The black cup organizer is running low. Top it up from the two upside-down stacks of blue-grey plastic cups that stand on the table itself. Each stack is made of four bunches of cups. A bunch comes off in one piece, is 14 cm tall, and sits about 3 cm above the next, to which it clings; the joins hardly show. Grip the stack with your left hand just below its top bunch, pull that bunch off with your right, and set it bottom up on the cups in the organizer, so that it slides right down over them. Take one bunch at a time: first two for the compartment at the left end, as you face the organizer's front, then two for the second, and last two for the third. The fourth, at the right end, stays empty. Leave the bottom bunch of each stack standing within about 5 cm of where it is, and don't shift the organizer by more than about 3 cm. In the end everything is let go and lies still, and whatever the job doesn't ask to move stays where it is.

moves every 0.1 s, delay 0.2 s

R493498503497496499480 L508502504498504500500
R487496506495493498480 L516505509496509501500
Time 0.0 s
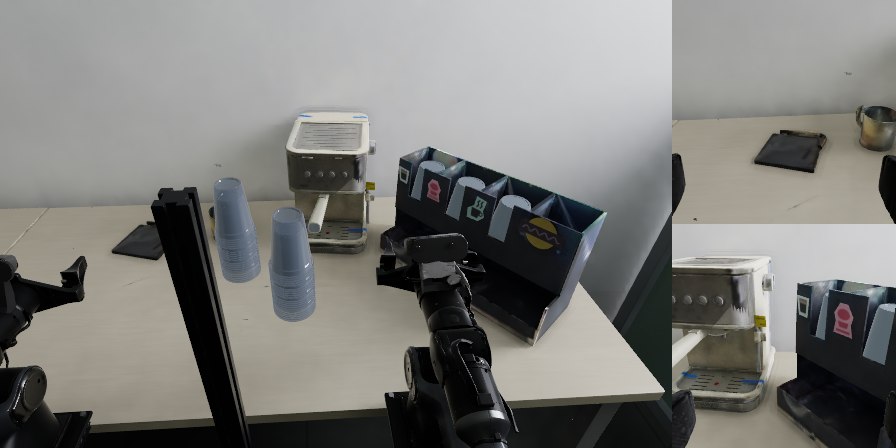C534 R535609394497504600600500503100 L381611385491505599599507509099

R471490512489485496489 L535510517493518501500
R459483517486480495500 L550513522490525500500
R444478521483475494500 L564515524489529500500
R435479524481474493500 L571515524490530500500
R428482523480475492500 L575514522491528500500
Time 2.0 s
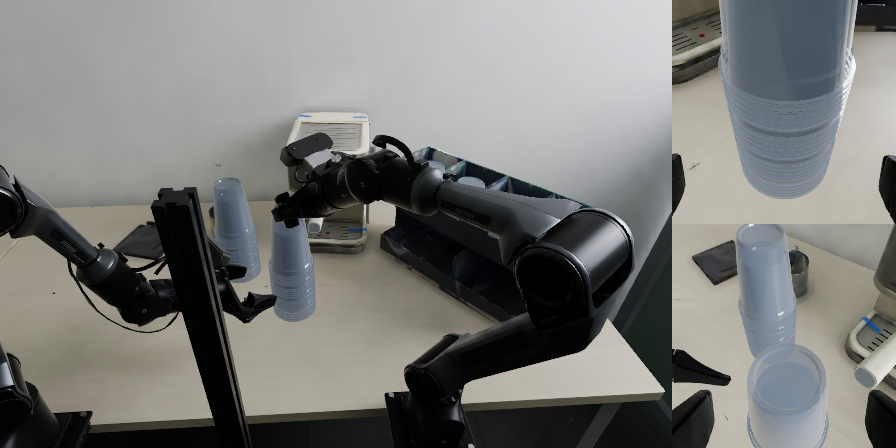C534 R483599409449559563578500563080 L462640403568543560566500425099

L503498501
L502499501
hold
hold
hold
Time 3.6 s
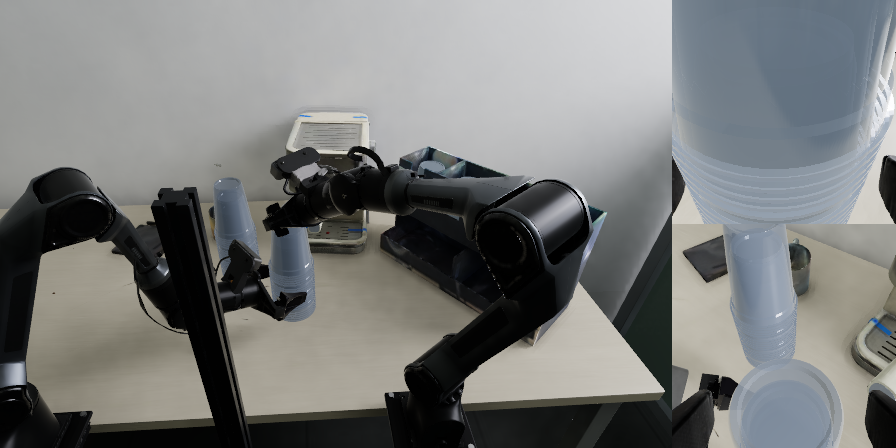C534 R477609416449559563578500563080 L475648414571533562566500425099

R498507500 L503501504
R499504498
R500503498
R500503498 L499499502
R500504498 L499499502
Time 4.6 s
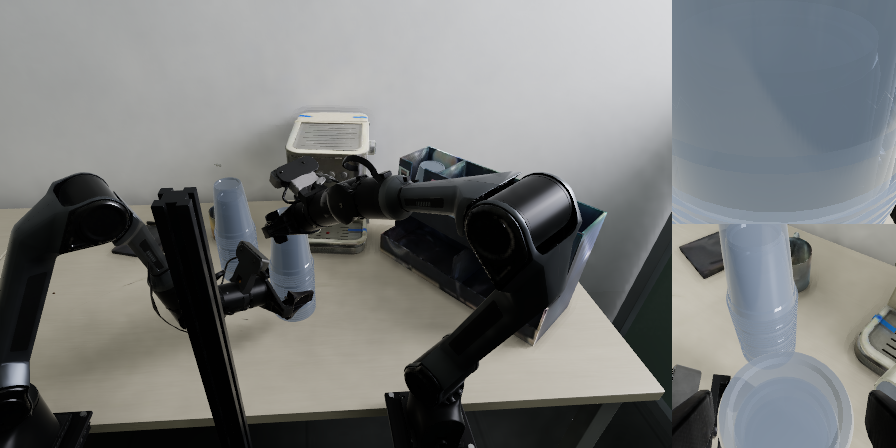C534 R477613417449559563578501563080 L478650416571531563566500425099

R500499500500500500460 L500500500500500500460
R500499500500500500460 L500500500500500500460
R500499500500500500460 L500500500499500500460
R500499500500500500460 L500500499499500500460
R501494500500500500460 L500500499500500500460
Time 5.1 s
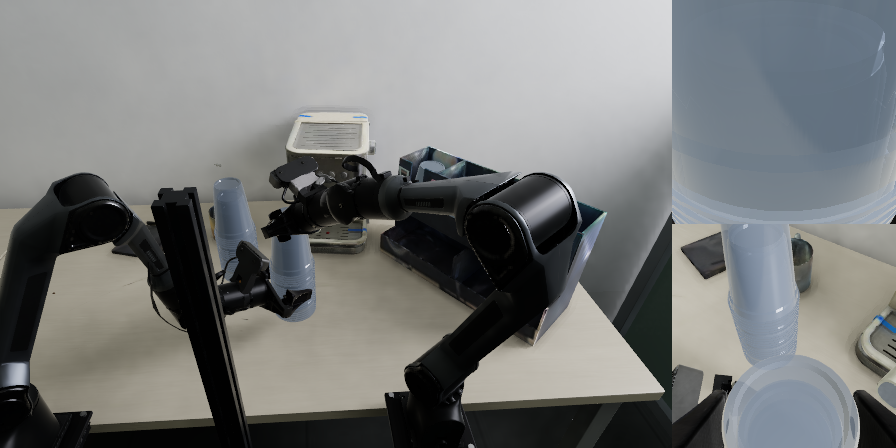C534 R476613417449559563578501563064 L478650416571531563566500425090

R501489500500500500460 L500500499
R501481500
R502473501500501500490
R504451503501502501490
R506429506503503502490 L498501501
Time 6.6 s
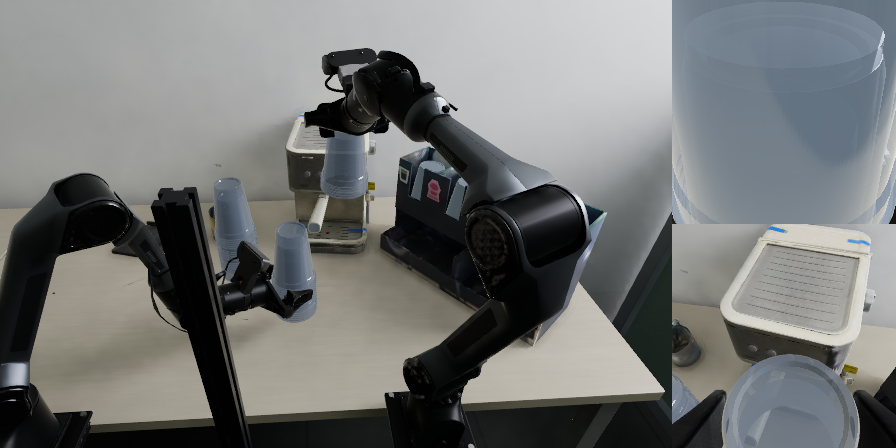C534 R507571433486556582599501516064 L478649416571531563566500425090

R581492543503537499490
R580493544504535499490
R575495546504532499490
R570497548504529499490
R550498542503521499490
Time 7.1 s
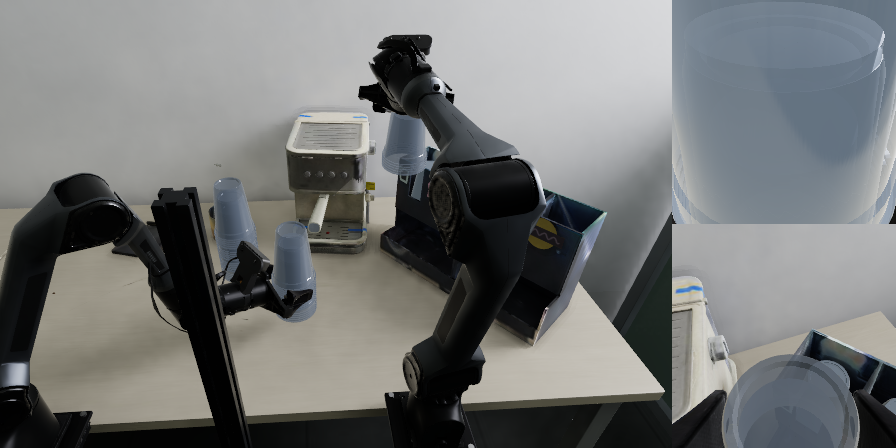C534 R538569451528553580594501467064 L478649416571530563566500425090

R532499534503514499490
R517498519502508499490
R510496508502505499490
R509494501501504499490
R508493499501503499490
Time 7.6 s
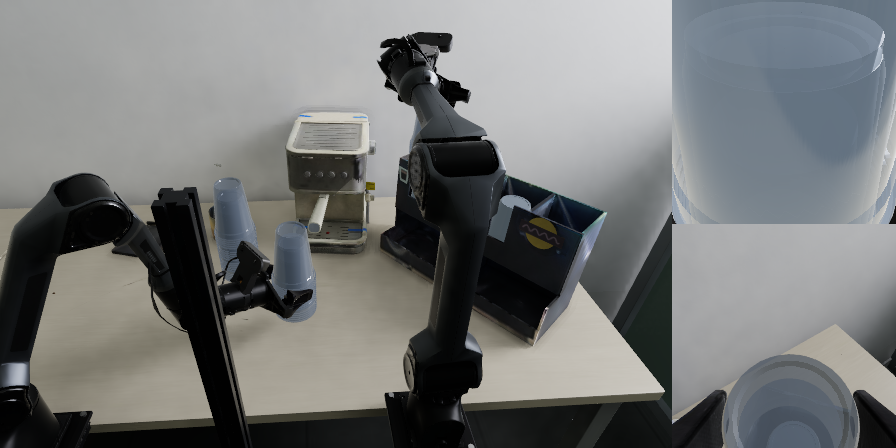C534 R552571467545551573585501447064 L478649416571530563566500425090

R507494499501503499490
R507496498
R506497499
R505498499
R503498499
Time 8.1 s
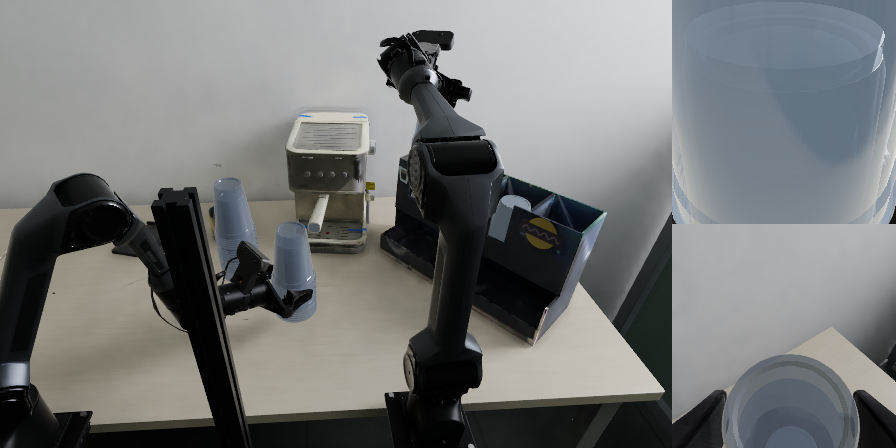C534 R553570467547551573584501446064 L478649416571530563566500425090

R501499500
hold
hold
hold
hold
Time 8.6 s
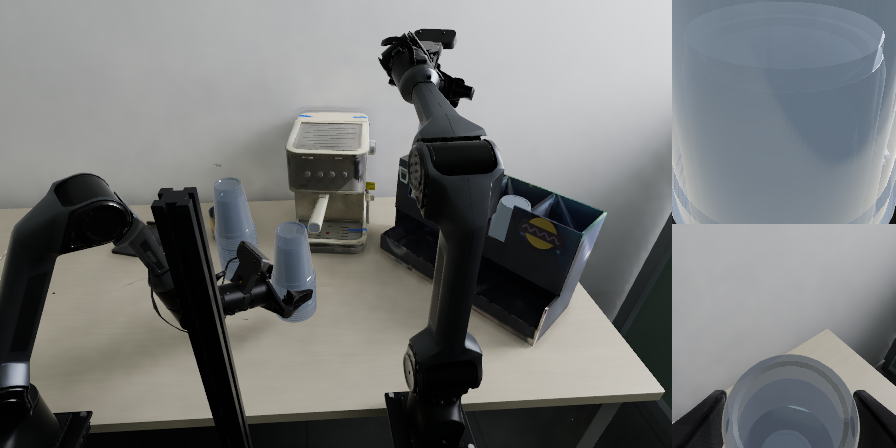C534 R554570467548550572583501445064 L478649416571530563566500425090

R498504502 L500500499500500500514
R497507504 L500500499499500500510
R497513504 L500501500499500500508
R496518503 L500504500
R494522502 L500508500
R493521500 L500512500
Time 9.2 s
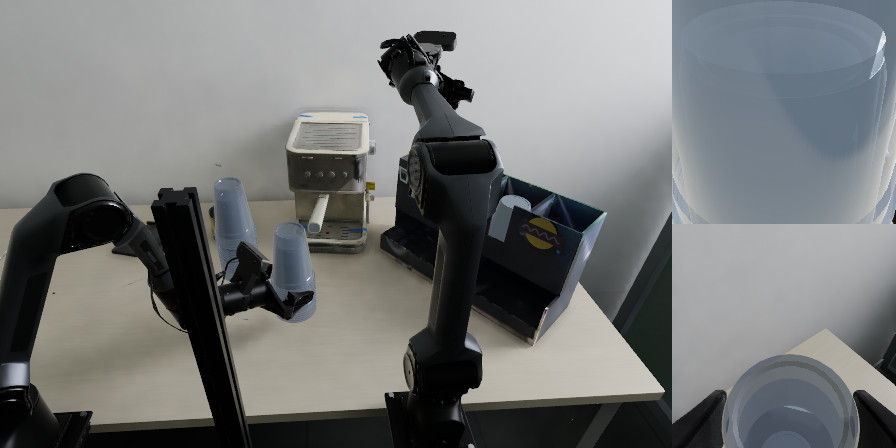C534 R555571467549550572582501443064 L478650416571531563566500425098

R498523504499498501490 L501513500
R503524508497498503490 L501513501
R505532512496498504490 L502510501
R507544514494498504490 L502507502
R503551511494498504490 L503504502
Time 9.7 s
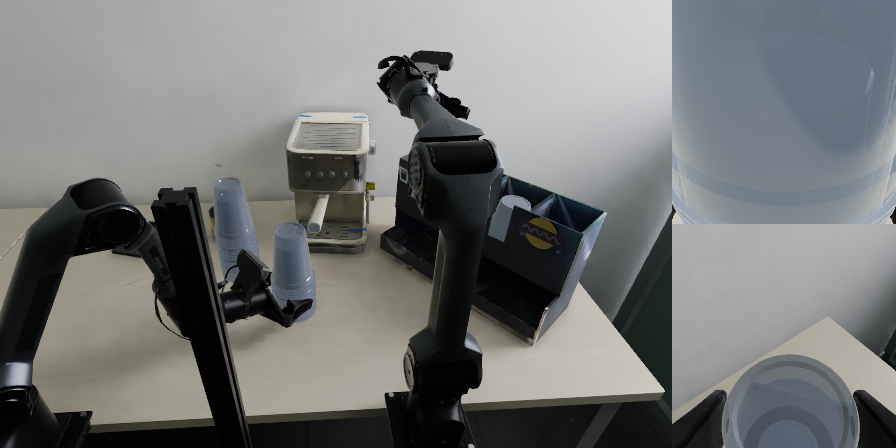C534 R555581469548552570582501443064 L477655415571532563566501425098

R500554507495498503490 L503503503
R499546504497499503490 L504500503
R498536502498499502490 L504497503
R498525502 L505495503
R498520501499499501490 L505495503
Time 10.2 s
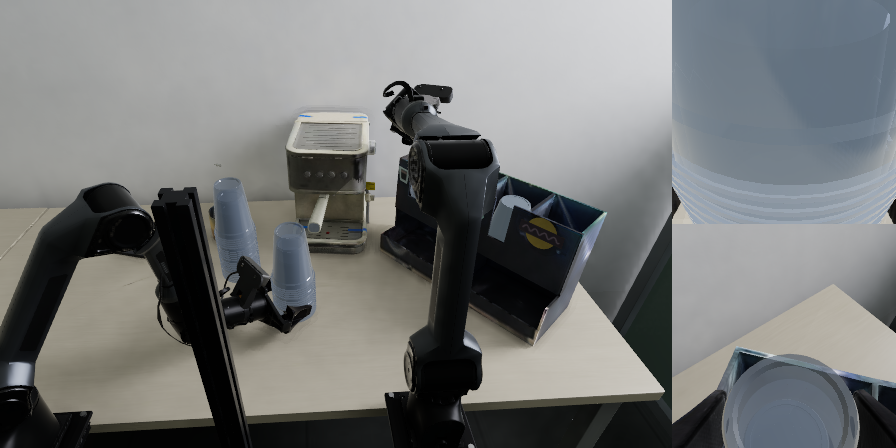C534 R557599471545559567583500444064 L477659415570533563566501425098

R498513500 L505495503
R498508500 L504496503
R498505499 L503497502
R498504499 L502498501
R498505499
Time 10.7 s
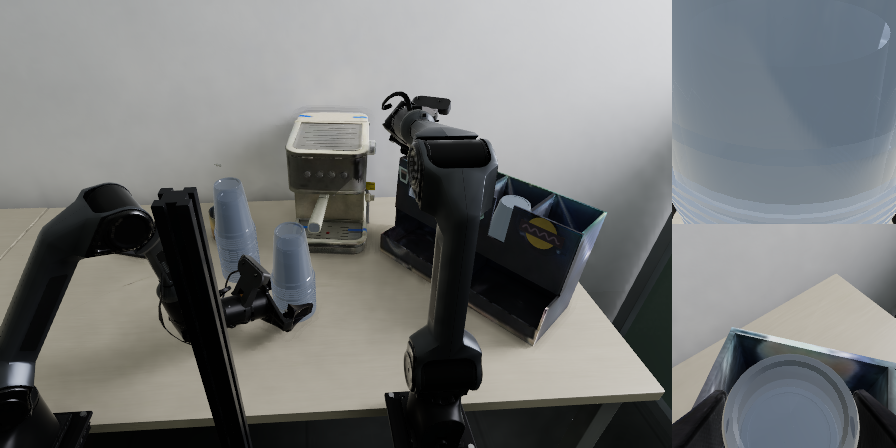C534 R557604472545560566583500444064 L478658416571532563566500425098

R498505499
R499503500
hold
hold
hold
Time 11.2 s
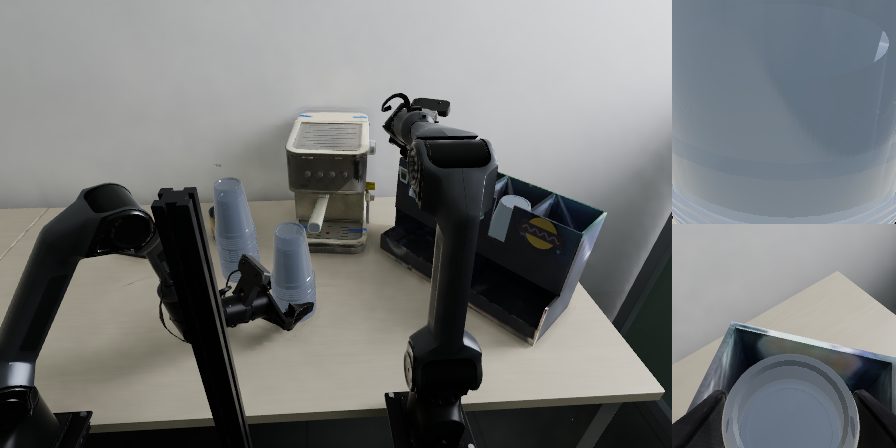C534 R556605472544560566583500444064 L478658416571531563566500425098

hold
R500500499500500500516 L500500500500500500460
R500500499500500500516 L500500500500500500460
R496492494500500501514 L500500500500500500460
R492484488 L500500500500500500460
R477480470500494500500 L500500500500500500460
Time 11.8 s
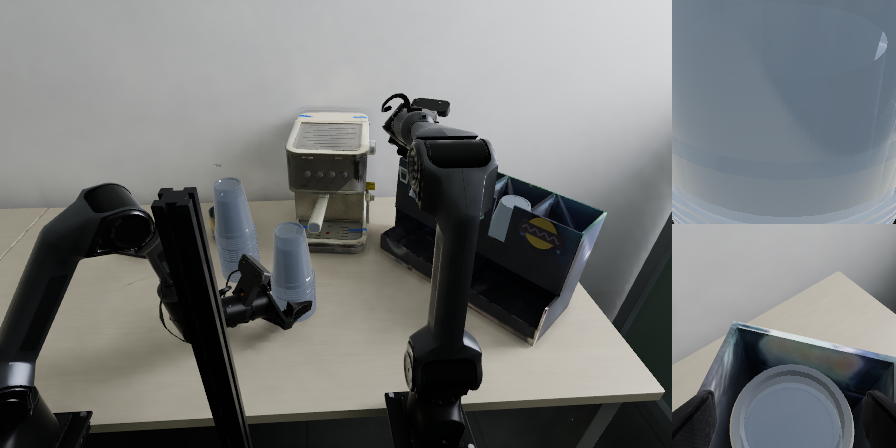C534 R556605472544560566583501444078 L478658416571531563566500425088

R463480454500488500500
R447488446499480499500
R438493445500475500500
R431498448500471500500
R428501450501469500500
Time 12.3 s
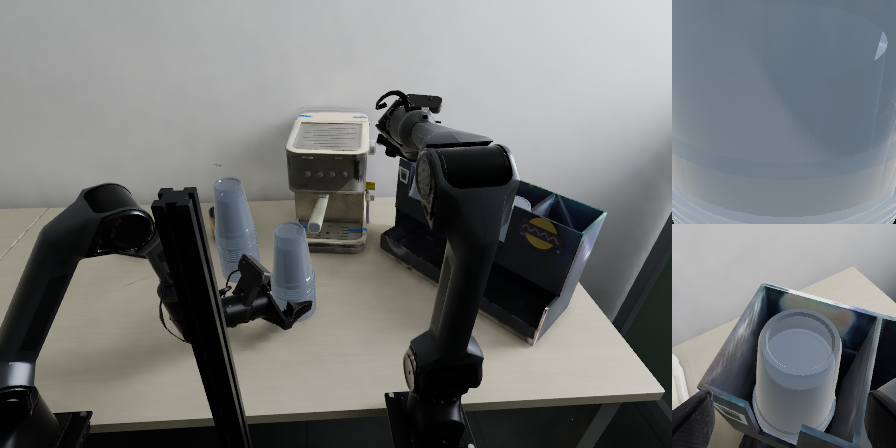C534 R545599457535560572590500456079 L478658416571531563566500425088

R425504453501467500500
R424506455501465500500
R423507456501464500500
R422509457501463500500
R422512458501462501500
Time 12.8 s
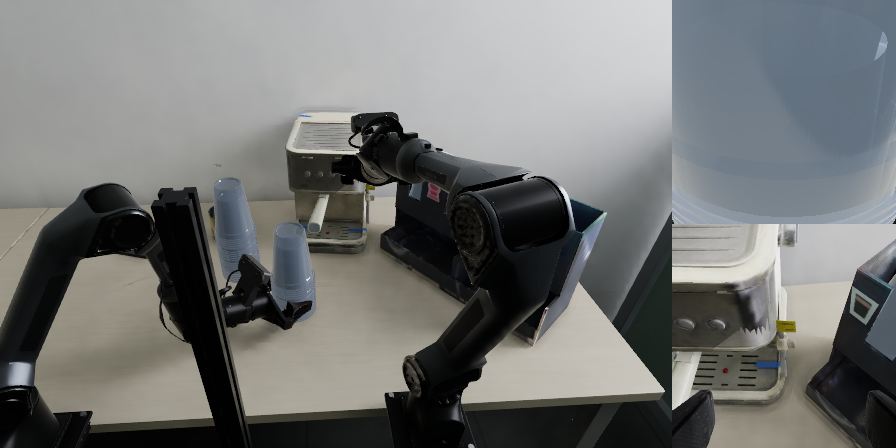C534 R516600437500560580600500500079 L478658416571531563566500425088

R422514459502462501500
R426519462502464501500
R430523465502467501500
R453529478501478501500
R474534489500488501500
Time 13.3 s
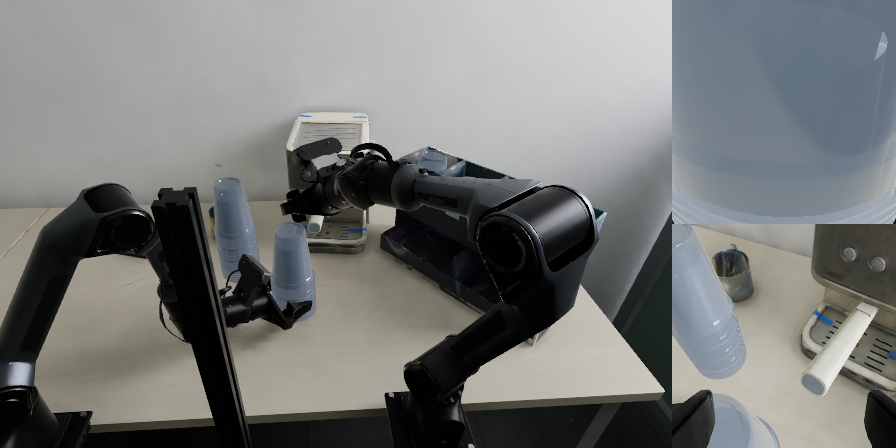C534 R486607421460559570587500550079 L478658416571531563566500425088

R490533497500496501500
R495529499
R496517500
R496508500
R496502499
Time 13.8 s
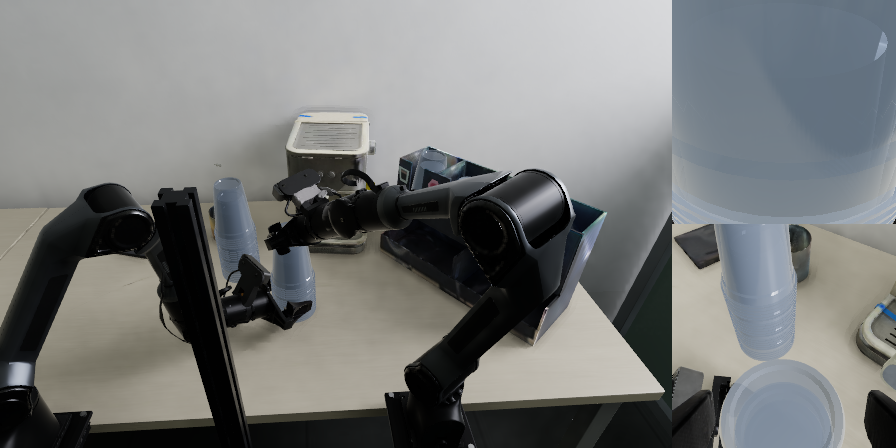C534 R477619416450559563578500562079 L478658416571531563566500425088

R497501499
R497502499
R497502499
R498502499
hold
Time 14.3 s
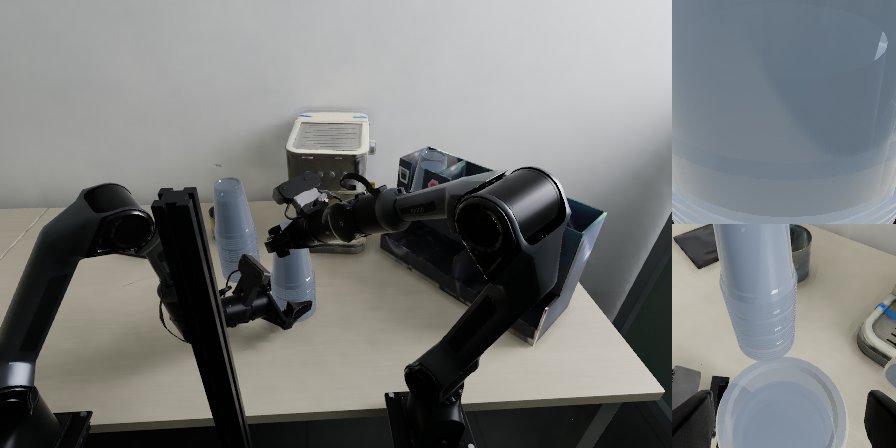C534 R477620417449559563578500562079 L478658416571531563566500425088

hold
hold
hold
R500501500500500500460
R500500500500500500460
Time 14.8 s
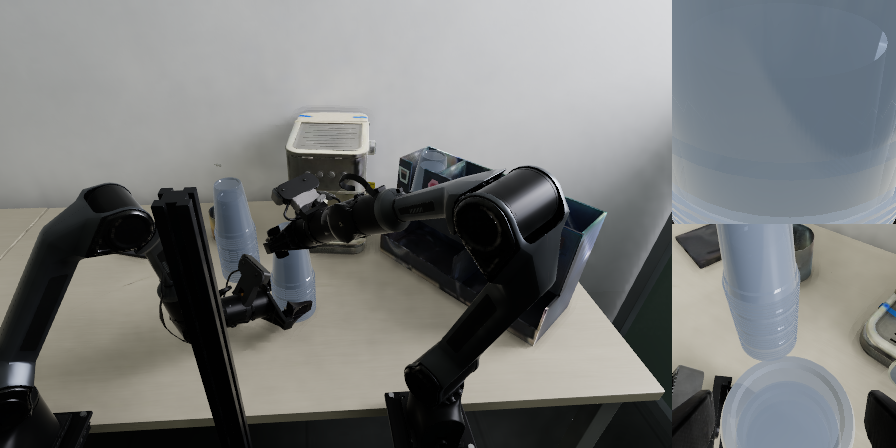C534 R477620416449559563578501563079 L478658416571531563566500425088

R500500500500500500460
R500500500500500500460
R501495500500500500460
R501491500500500500460
R501484500
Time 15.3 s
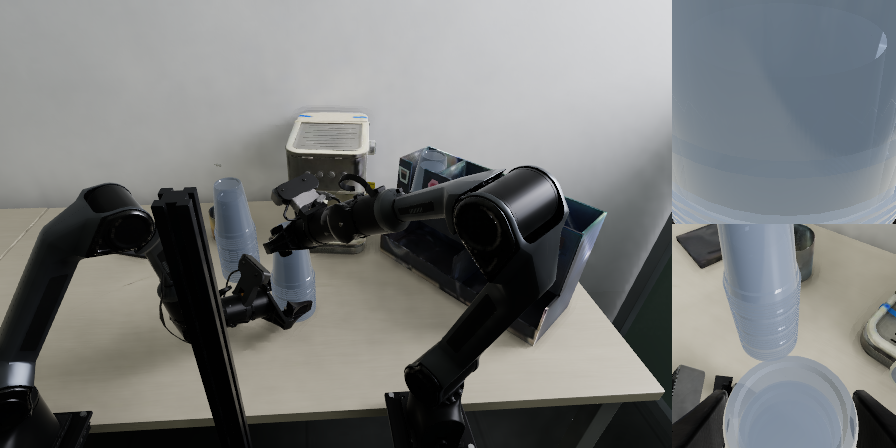C534 R476620416449559563578501563064 L478658416571531563566500425088

R502478500
R503459502500501500490
R505442504 L499501500
R506420505504503503490 L497504500
R509406507505504504490 L496508500498499503490
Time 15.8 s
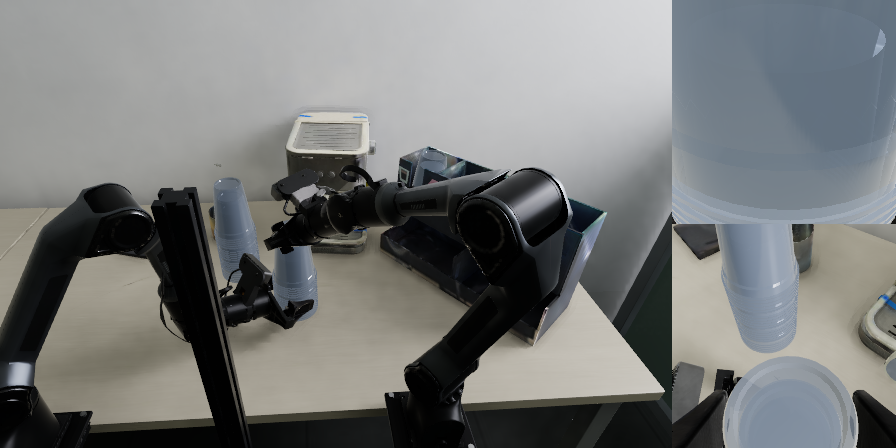C534 R477618416451563560578500563064 L479656416572529563565500424088

R530420502503512503490 L498502499
R550434496502518501490
R565449506502527501490
R573456519502532501490
R574462533503536501490
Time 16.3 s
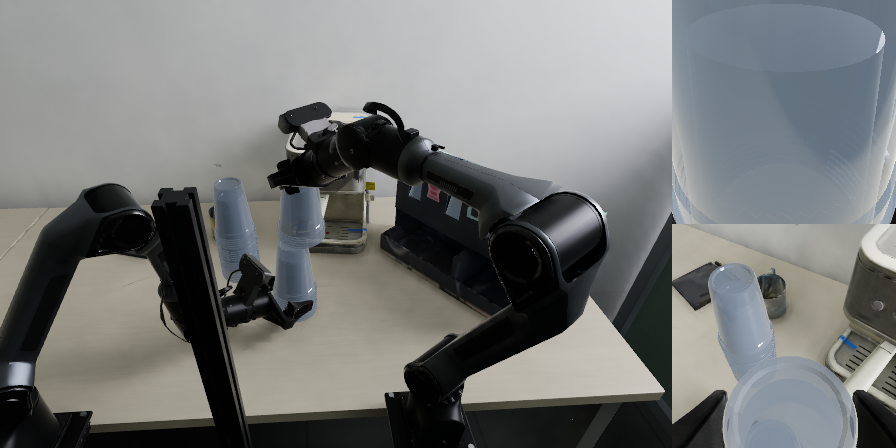C534 R485588417457559568585501553064 L478657416572531563566500425088

R574465539504537501490
R572470544504537501490
R571475548504536501490
R569478550504535500490
R569479550504533500490
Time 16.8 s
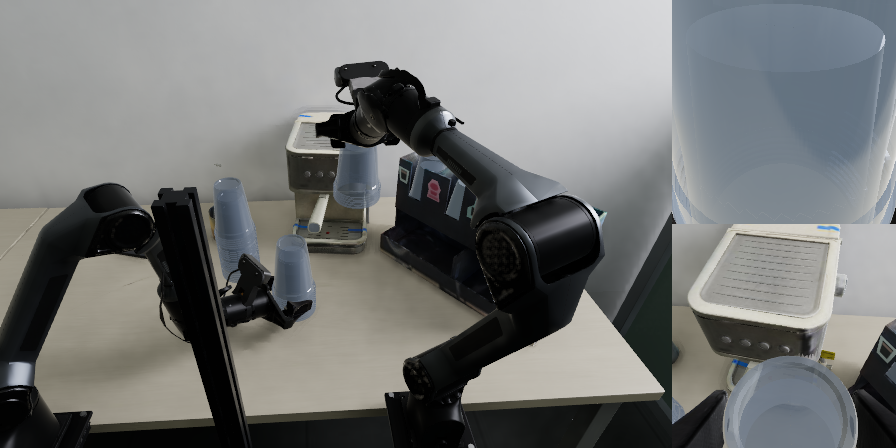C534 R513575432493556583600500508064 L478657416571531563567500425088

R568481551504531500490
R568482551504530499490
R564484549504528499490
R562486546504526499490
R550490535504520499490
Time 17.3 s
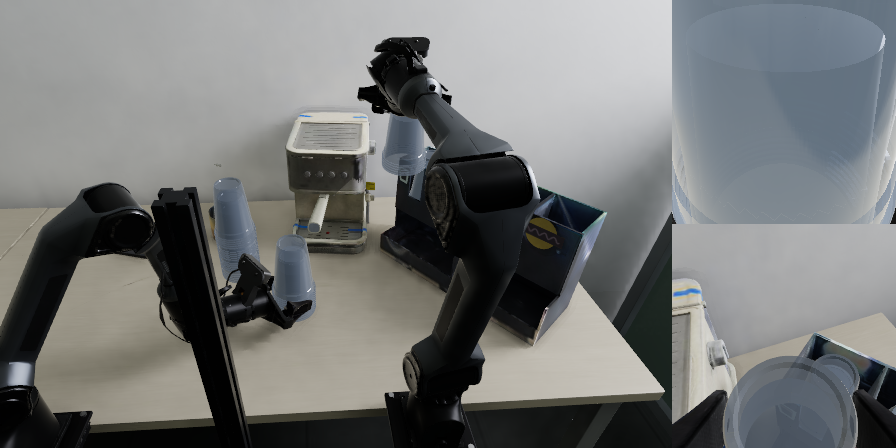C534 R537570454528553580594500466064 L478657416571531563567500425088

R540493525503515499490
R525493511503509499490
R515491502502506499490
R510490497502504499490
R508489497502503499490
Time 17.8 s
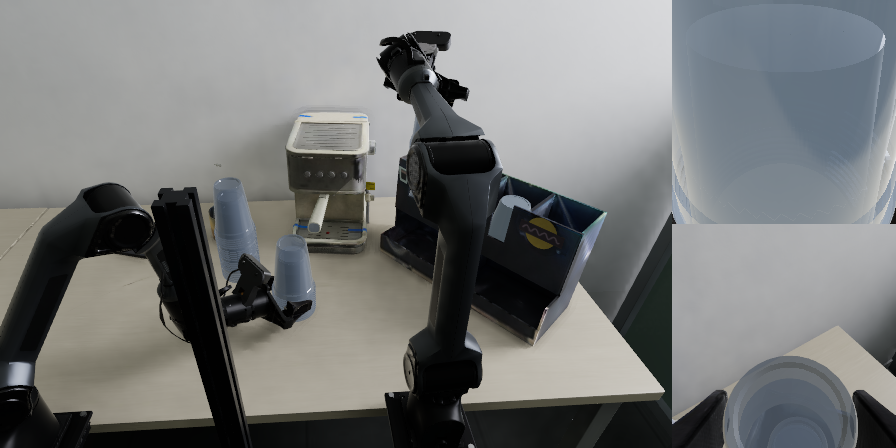C534 R552571468544552573585500448064 L478657416571531563567500425088

R508490497502503499490
R508490496502503499490
R507492497502503499490
R505495498
R503496498
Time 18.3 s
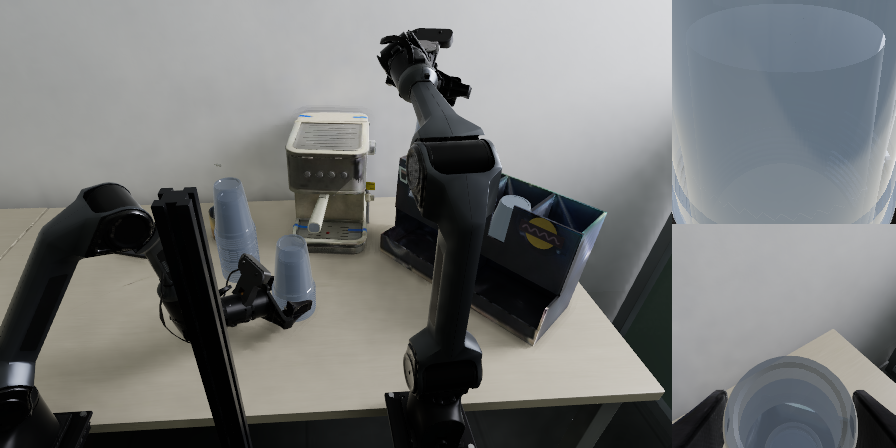C534 R553569468546551573584500446064 L478657416571531563567500425088

R501498499
hold
hold
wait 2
R497505499 L500500500500500500514
R494510498 L500500500500501499512
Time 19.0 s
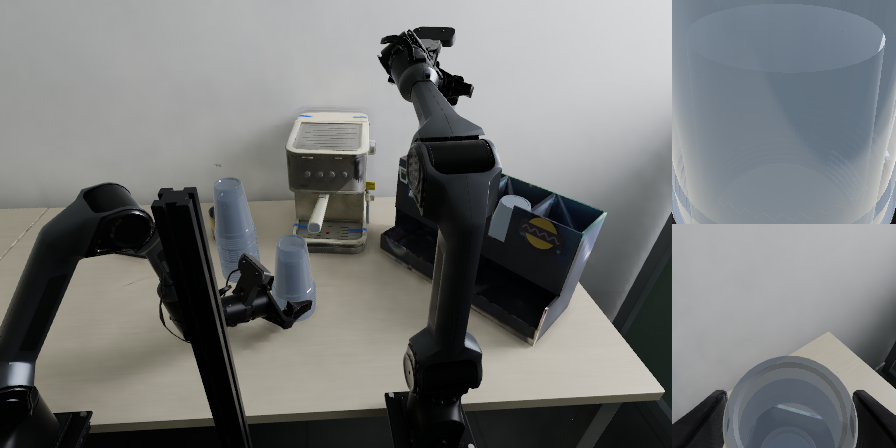C534 R554569468548550573584500445064 L478657416571531563567500425088

R493516499 L500503500500500500510
R493519501 L502504500
R492521502 L502508500499500500500
R492521501 L501513500498500501500
R498526507497498502490 L502512500
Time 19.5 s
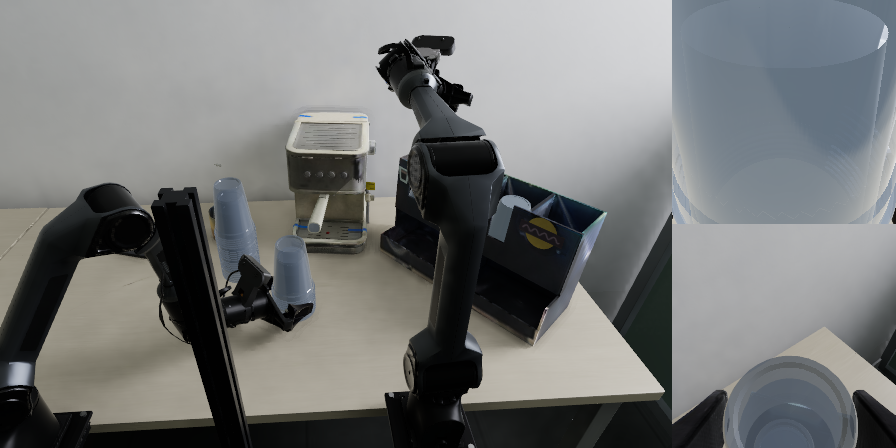C534 R554573466549550571582500443064 L477659416571532563566500425098

R504531513494498504490 L503511501499500501500
R507543516491498505490 L504508501
R507554518490498506490 L505506502500500500500
R503552514492498505490 L505502502
R499549509494498503490 L505500503
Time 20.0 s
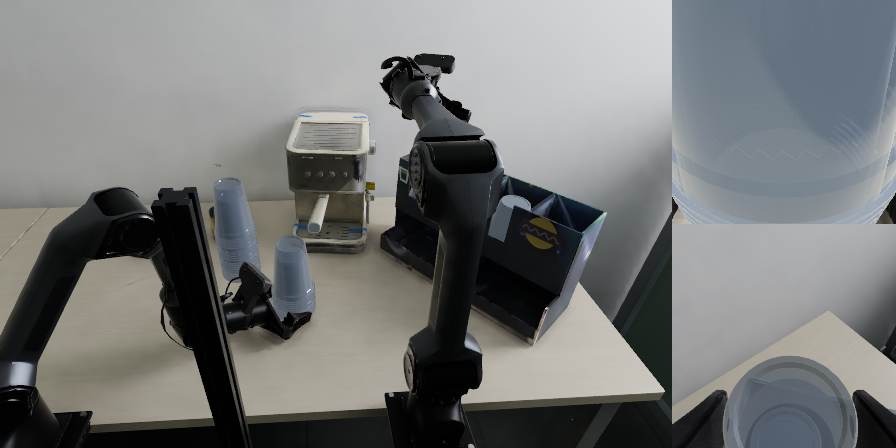C534 R556583469547555569582501443064 L477664415570537562566501425098

R497539505496498502490 L505498503
R496531504497498502490 L504498503
R497520503497499501490 L504498504
R498513503 L504498504
R498510502 L504498503
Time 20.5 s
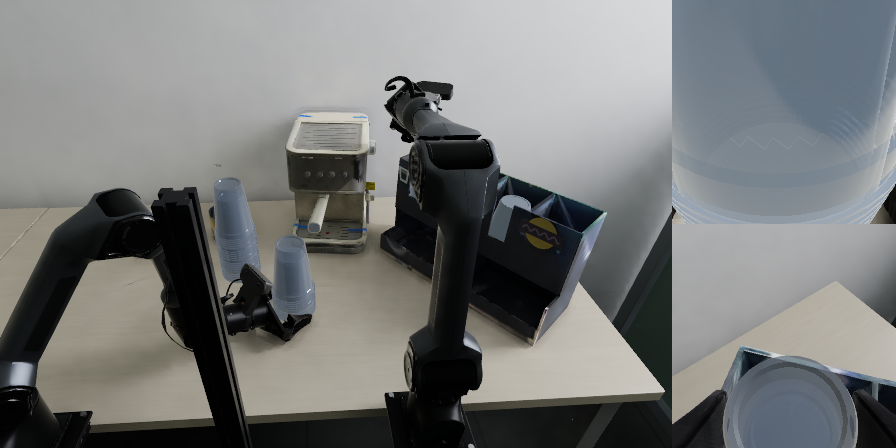C534 R556597471544561566583501444064 L477665415569537562566501425098

R498509502 L502498502
R498509502 L501498501
R498508502
R498507501
R499504501
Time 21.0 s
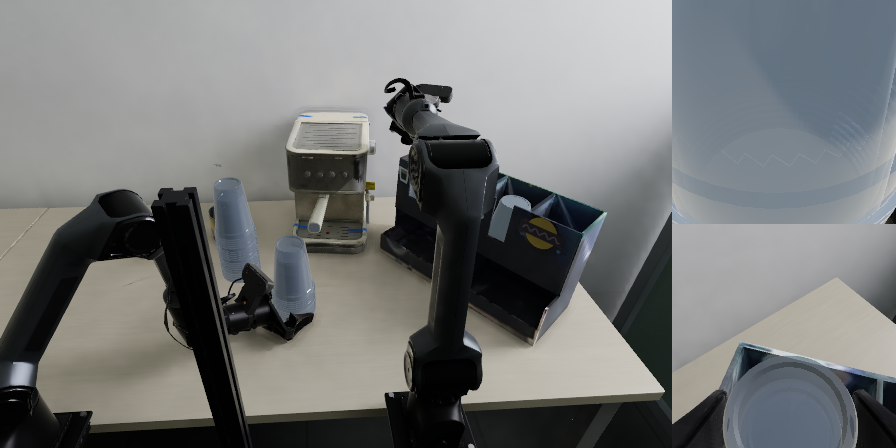C534 R556599471544562566583500444064 L478665415569537562566501425098

R499502500
R498502500
R499502500
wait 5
R499501500500500501517 L500500500500500500460
R499500500500500501517 L500500500500500500460
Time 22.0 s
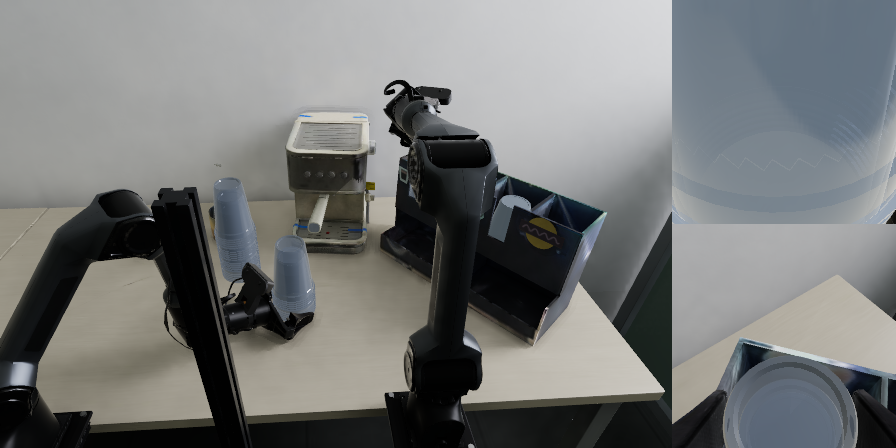C534 R556600472544562565583500445064 L478664416570536562566501425098

R496493494500500501514 L500500500500500500460
R493486489 L500500500500500500460
R485482472500496500500 L500500500500500500460
R478479456501492499500
R463488448501485499500
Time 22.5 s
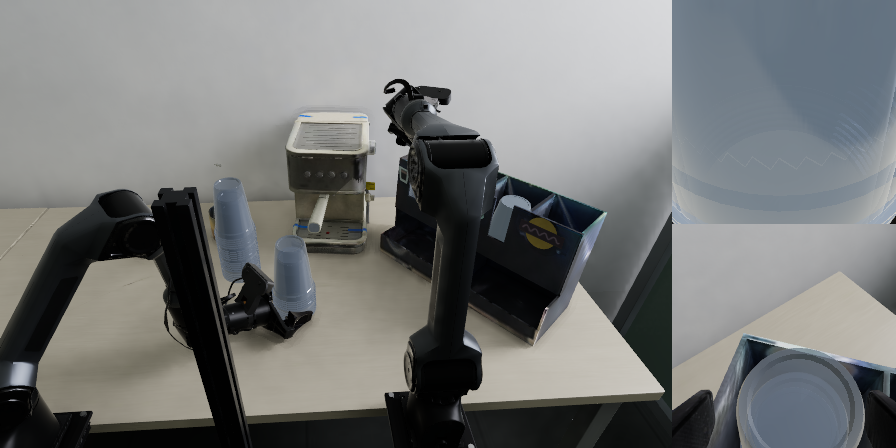C534 R555599470542563565584501445079 L478664416570536562566501425089

R450496448502480499500
R439505453502475499500
R435509456502472499500
R435511459503470499500
R434512460503469500500
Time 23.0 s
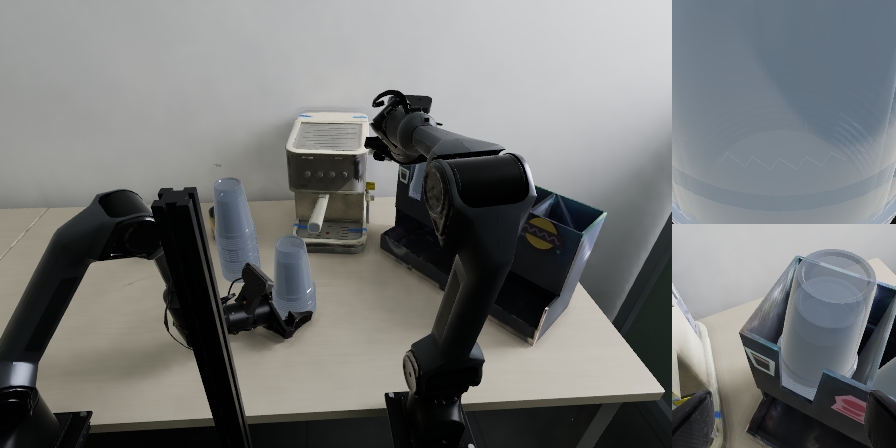C534 R537598450526563574594500467079 L478664416570536562566501425089

R433513461503468500500
R432514462503468500500
R432515463503467500500
R431516463503466501500
R432518464503466501500
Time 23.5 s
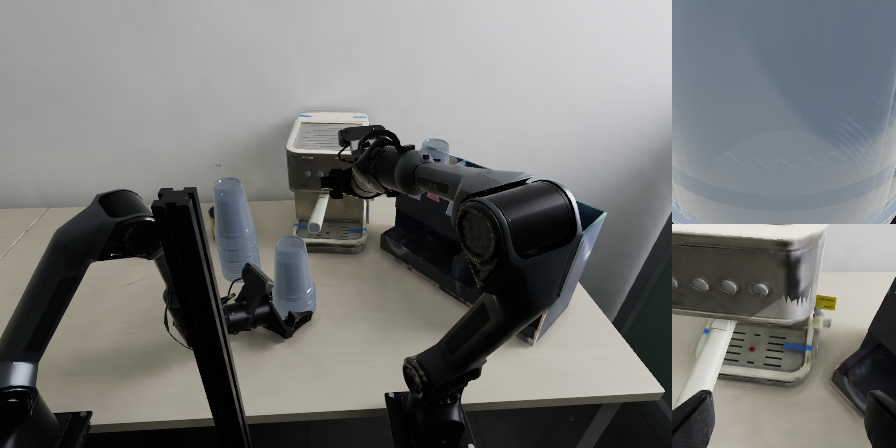C534 R510606433491561578599501511079 L478664416570536562566501425089

R432520465504466501500
R440524470504470501500
R446528474503474501500
R466530485502484501500
R483529494501492501500
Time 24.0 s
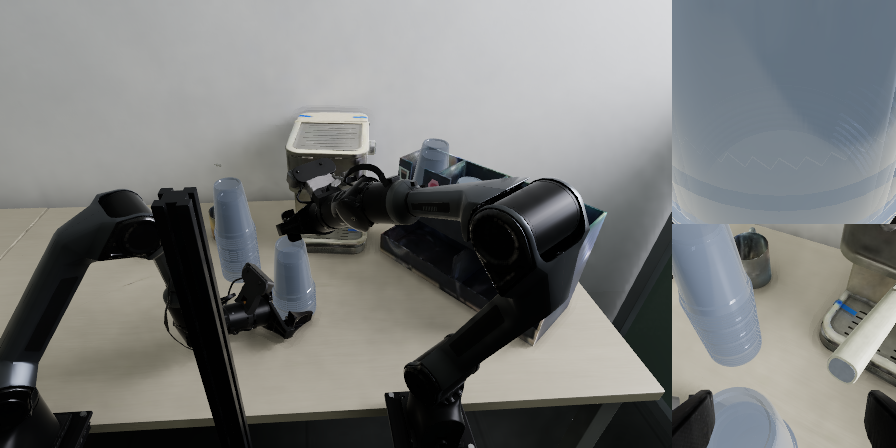C534 R483616419456559567584501554079 L478664416570536562566501425089

R494526499
R497523501
R499514503
R499505503
R499500502
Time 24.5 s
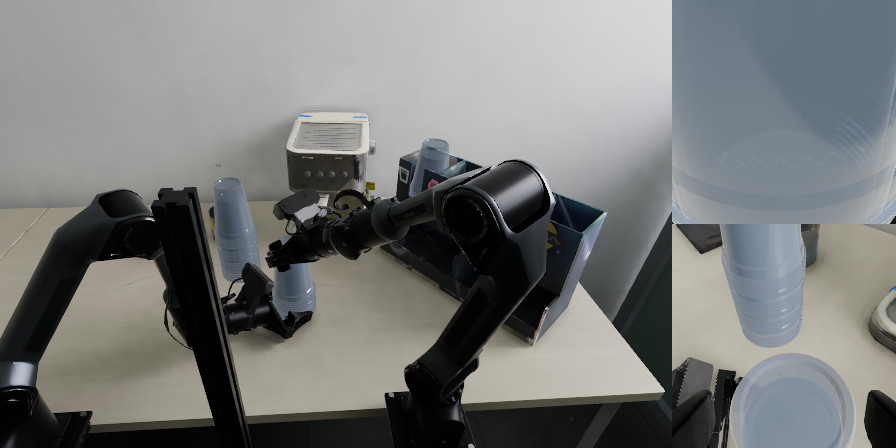C534 R477628415448559562577501563079 L478664416570536562566501425089

hold
hold
hold
hold
R500499500500500500460
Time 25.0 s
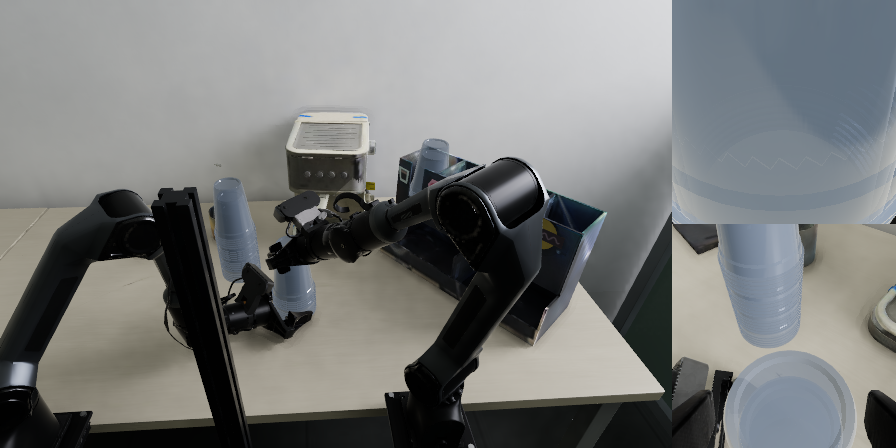C534 R477629416448559562578501563079 L478664416570536562566501425089

R500499500500500500460
R500499500500500499460
R500499500500500499460
R500494500501500499460
R500490500500500500460
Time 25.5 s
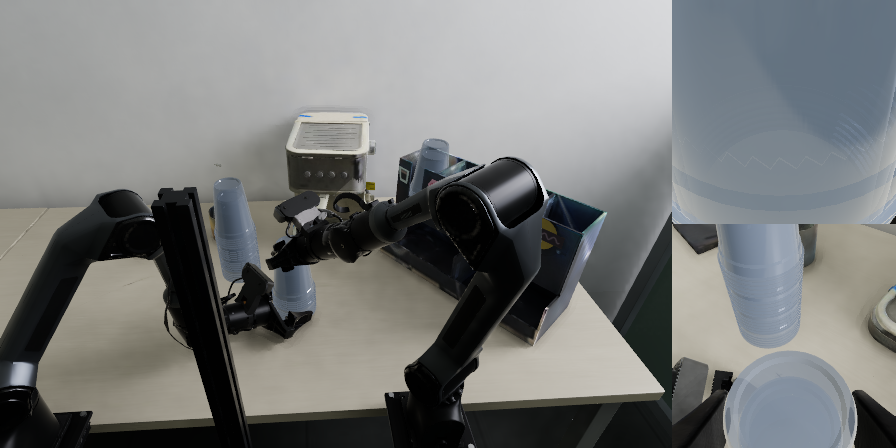C534 R477629416448559563578501563062 L478664416570536562566501425089

R501481500
R502473501
R503451504501501501490
R506435506501503501490
R512424501501503501490
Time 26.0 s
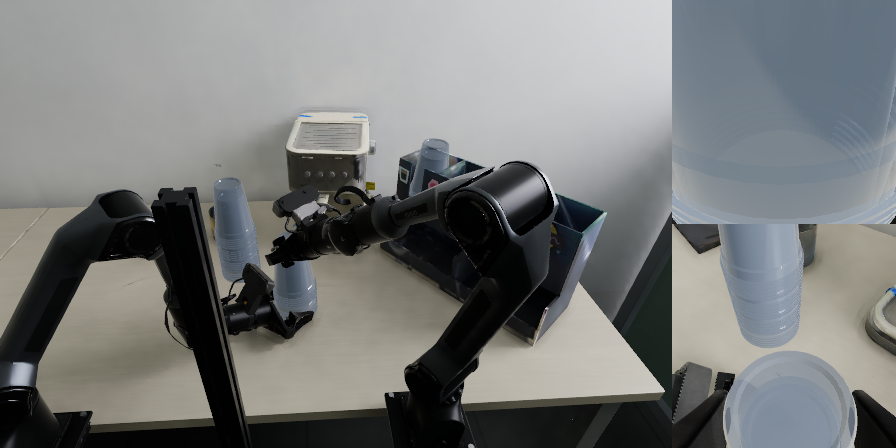C534 R477625415449560562578500563062 L478664415570535562566500425089

R517420495501504502490
R536429491501510502490
R553438490501516502490
R569450499501524502490
R575456507501529502490
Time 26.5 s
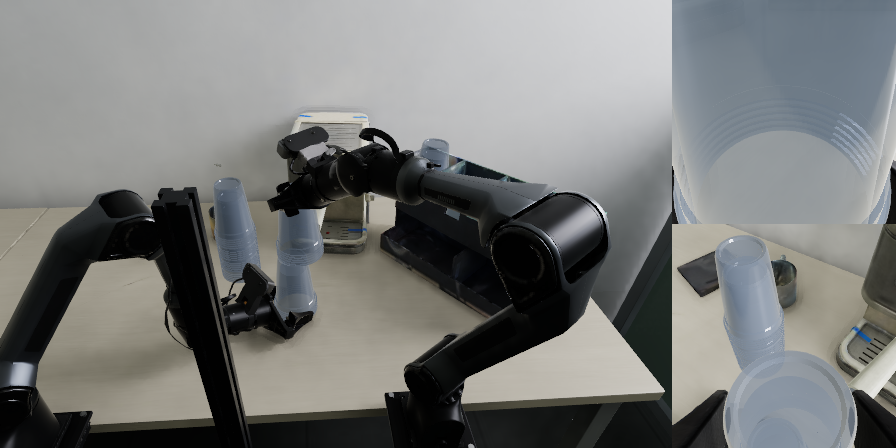C534 R484597415453558566582501557062 L478664415570535562566500425089

R578461516502533502490
R579464521503535502490
R580466525504536501490
R581468527504536501490
R580472530504535501490
